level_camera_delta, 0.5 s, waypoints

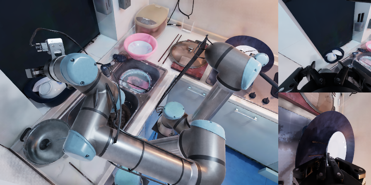R 755 969 904, 28 74 61, 33 -67 67, 6. L -328 502 439, -63 59 51, 77 36 53, 88. Camera 1315, 0 83 56, 100 0 0

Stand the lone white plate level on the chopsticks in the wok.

R499508500499500500494 L500500500500500500500
